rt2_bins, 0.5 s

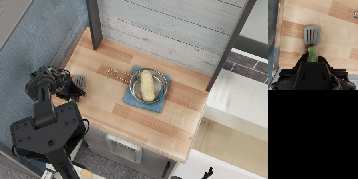R 232 177 27, 17 -18 -97, 21 -95 22, 22. Camera -17 -105 850, 37 16 -92, 39 -92 0

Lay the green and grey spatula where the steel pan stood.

0 128 128 128 129 126 127 89
